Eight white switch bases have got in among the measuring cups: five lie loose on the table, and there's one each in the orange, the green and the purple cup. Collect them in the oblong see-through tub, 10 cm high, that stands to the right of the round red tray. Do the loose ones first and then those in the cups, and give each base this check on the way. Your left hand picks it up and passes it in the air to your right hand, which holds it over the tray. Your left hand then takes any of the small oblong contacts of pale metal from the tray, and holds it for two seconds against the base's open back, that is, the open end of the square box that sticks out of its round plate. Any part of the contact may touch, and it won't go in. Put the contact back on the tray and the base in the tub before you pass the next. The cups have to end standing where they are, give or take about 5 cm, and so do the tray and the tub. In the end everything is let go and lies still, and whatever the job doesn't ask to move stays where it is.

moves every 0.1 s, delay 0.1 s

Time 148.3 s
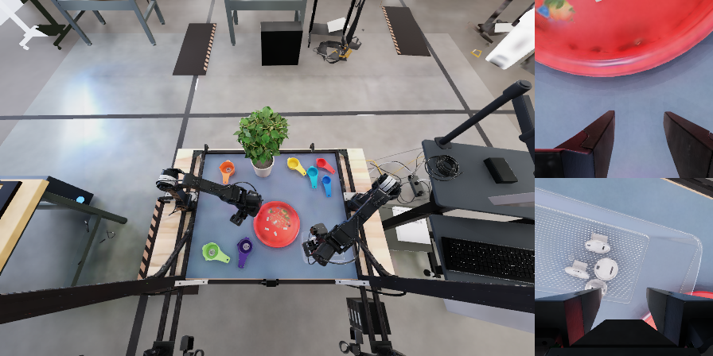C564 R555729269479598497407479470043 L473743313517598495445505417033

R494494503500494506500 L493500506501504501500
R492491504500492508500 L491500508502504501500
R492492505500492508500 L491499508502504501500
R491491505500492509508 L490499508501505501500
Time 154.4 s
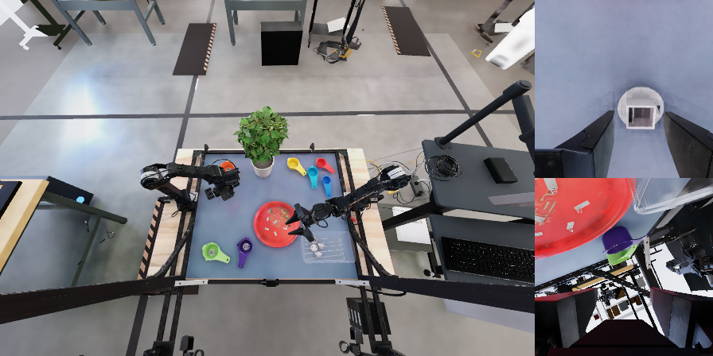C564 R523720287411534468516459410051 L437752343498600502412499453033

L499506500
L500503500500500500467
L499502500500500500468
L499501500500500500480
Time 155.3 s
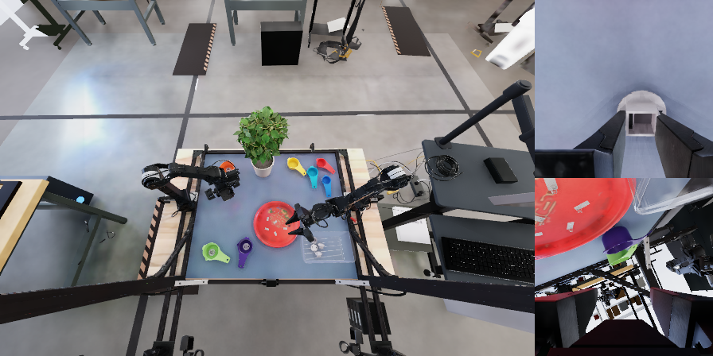C564 R523720287412534468516459410051 L437753344499600502412500453018

L500473500
L500467500
L501478500
L500493500
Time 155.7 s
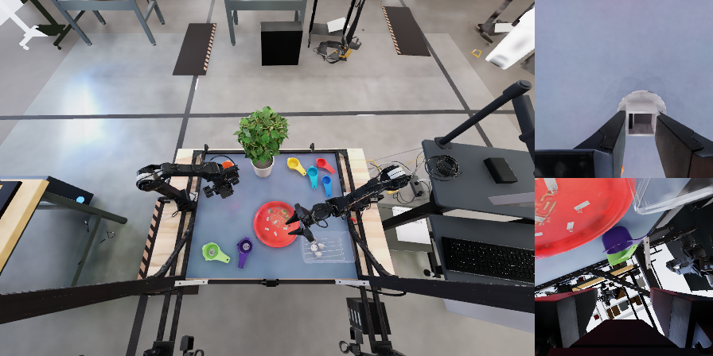C564 R523720287412534468516459410051 L437742343498600501412499453018

hold
hold
hold
L508497494499500499490
L517493488499500497490
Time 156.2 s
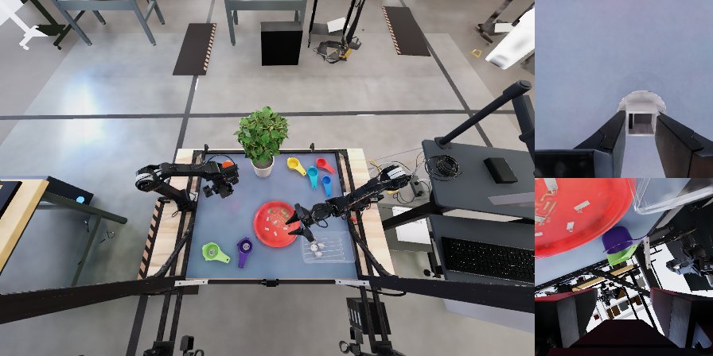C564 R523720287412534468516459410051 L438742343499600502412500453018

L522491484499501496490
L523490484499501496490
L523490484499501495490
L524490484498501495490
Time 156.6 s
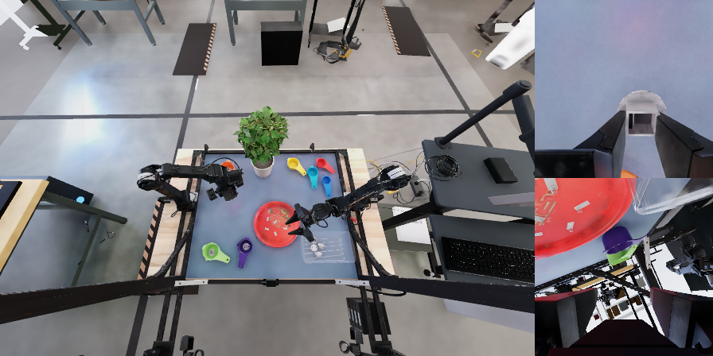C564 R523720287412534468516459410051 L447738337505600501411505454018

L524491484498502494490
L524491484499502494490
L524490483499501493490
L523490483498501493490
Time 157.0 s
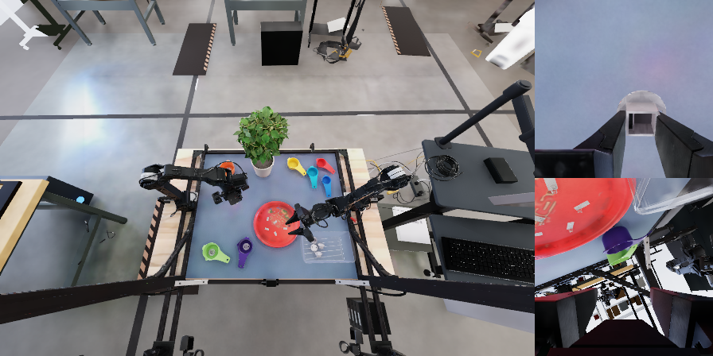C564 R523720287412534468516459410051 L457735330513599499411511456018

L523490483498502493490
L524490484499502493490
L525490484499502493490
L524490484498502493490
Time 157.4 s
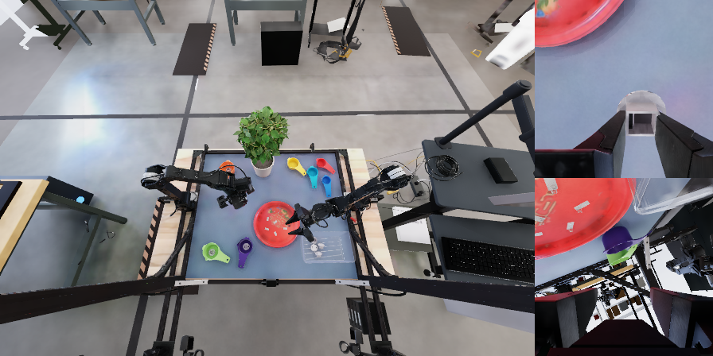C564 R523720287412534468516459410051 L466731324523597497411519458018

L524491483498502492490
L524490483498502492490
L523490484499502492490
L524490484499502492490
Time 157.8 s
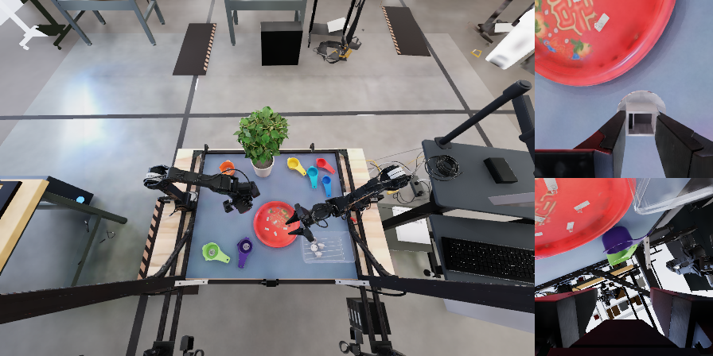C564 R523720287412534468516459410051 L476728317533594494413528460018

L524490484499502492490
L524490484499502492490
L523490484499502492490
L523491484499502492490
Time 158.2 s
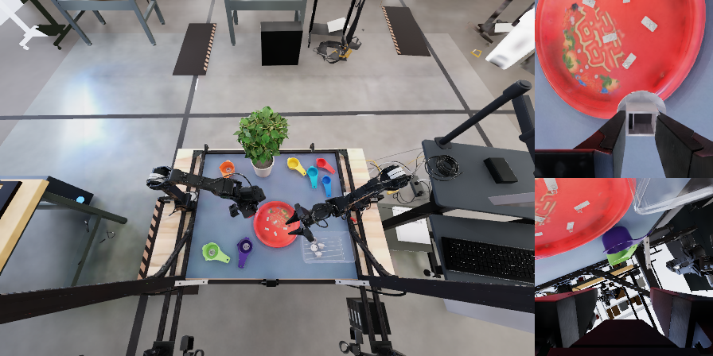C564 R523720287412534468516459410051 L485725311543590491415537462018

L524490484499502493490
L524490483499502493490
L524490484499501492490
L523491484499501492490
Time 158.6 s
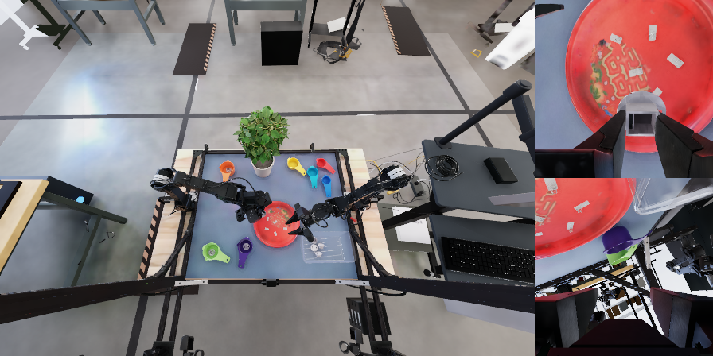C564 R523720287412534468516459410051 L495721305552585489418545463018

L523490484499502493490
L524490484499502494490
L524490483499501494490
L523490484500501494490
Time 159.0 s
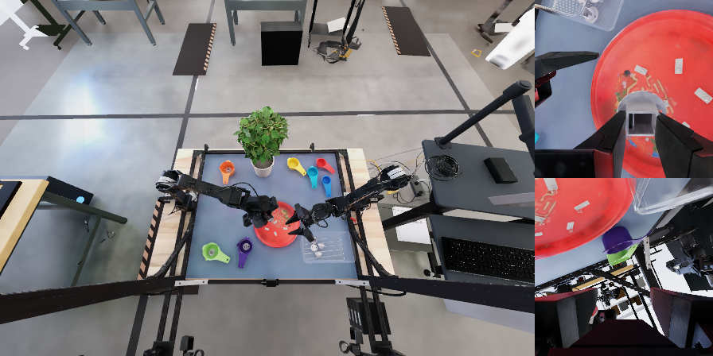C564 R523720287412534468516459410051 L505718298559580486422551464018

L523491484500501494490
L523492484499501494490
L514495491499501497490
L512497493500501497490
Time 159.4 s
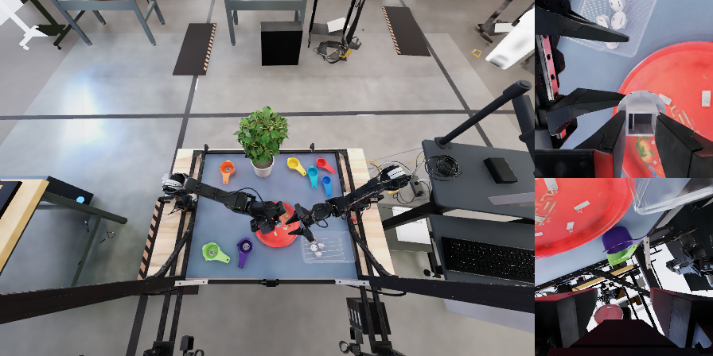C564 R523720287412534468516459410051 L513715292564575485426557465018

L514498492500501497490
L511499493
L508501495500500498490
L509503496
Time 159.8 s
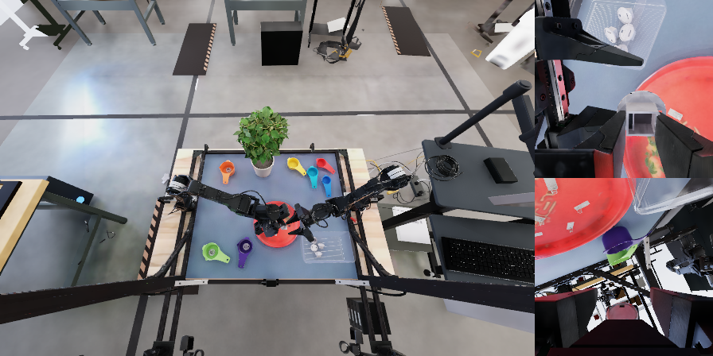C564 R523720287412534468516459410051 L517715290566573485427559466018

L507503498
L505503498
L505503499
L503503499
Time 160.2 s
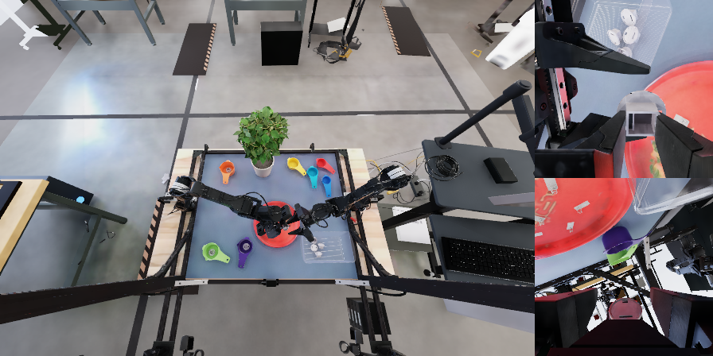C564 R523720287412534468516459410051 L520716289567573485428560466018

L502503499
L503503499
L502502499
L502502499
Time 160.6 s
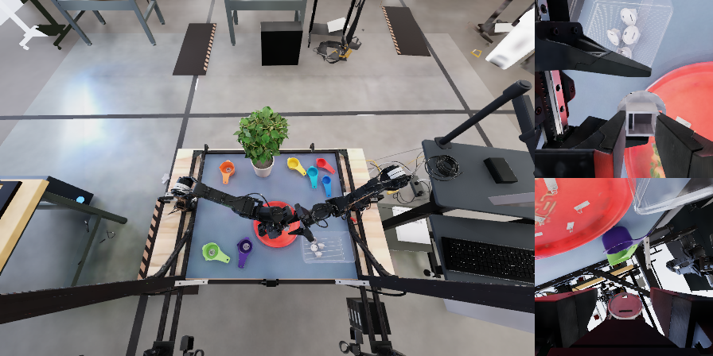C564 R523720287412534468516459410051 L520717289567573485427560466018

L503503499
L504504499
L504504499
L502501499
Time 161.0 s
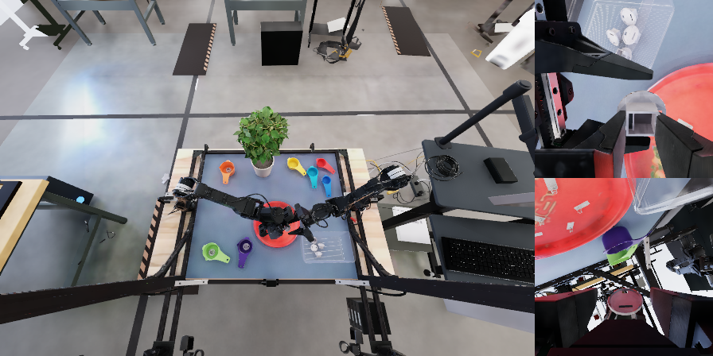C564 R523720287412534468516459410051 L522718289567573485427560466018

hold
hold
hold
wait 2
R500499500500500500460
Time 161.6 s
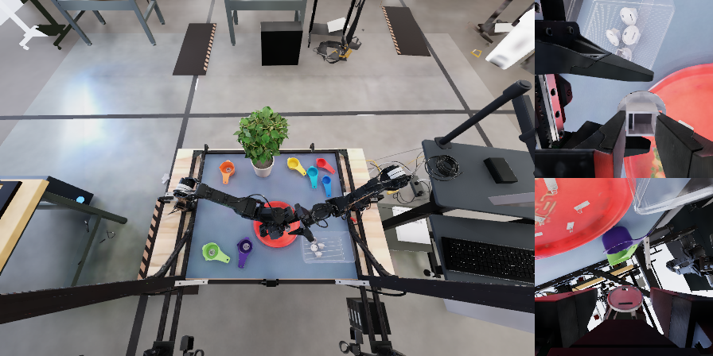C564 R523720287412534468516459410051 L522719289567573485427560466018

R500500500500500500460
R500500500500500500461
R500501500500500499468
R500500500500500500468
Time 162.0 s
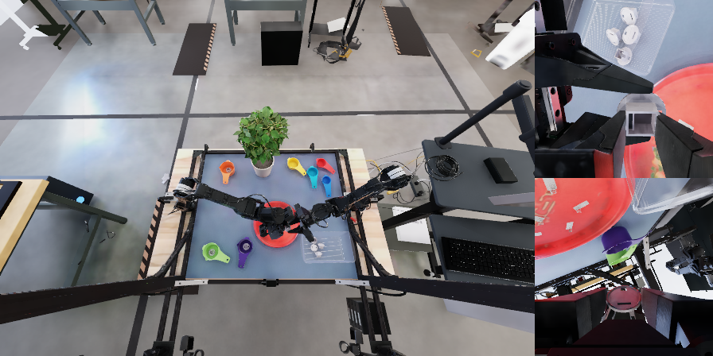C564 R523720287412534468516459410032 L522719289567573485427560466018

R500500500500500500468
R501501500
hold
hold
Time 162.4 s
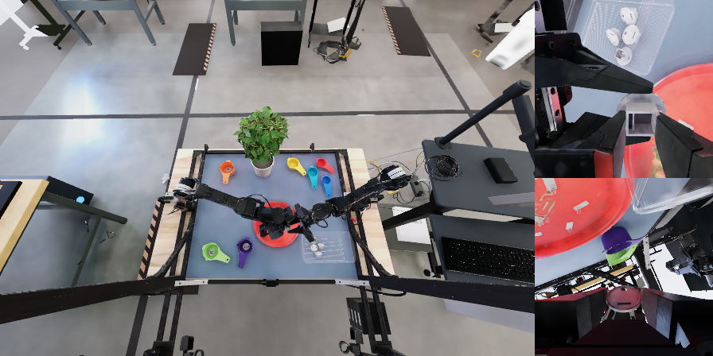C564 R523720287412534468516459410032 L522719289567573485428560465018

hold
hold
L500500500500500499514
L500500500500500499512
L500501501500500500510
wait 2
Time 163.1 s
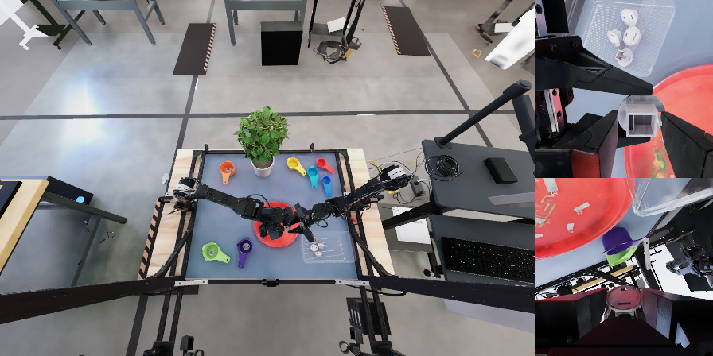C564 R523720287412535468516459410032 L522719289567572485428560465029

hold
L492493502
L484487504
L478494505497496503500
L475507505494493507500
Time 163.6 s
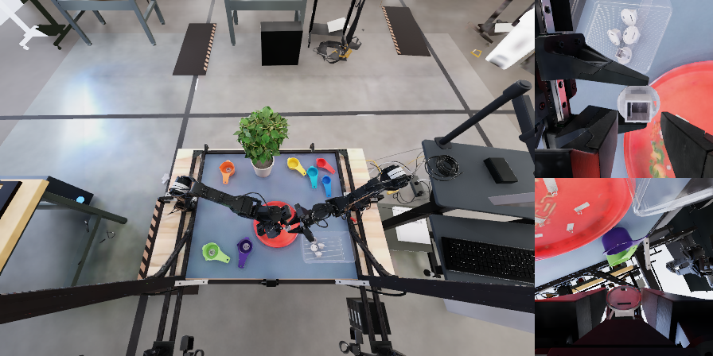C564 R523720287412535468516459410032 L517715290567573485428559464029

L477519505492490509500
L480523503492490509500
L482525503492489509500
L482525503492489509500
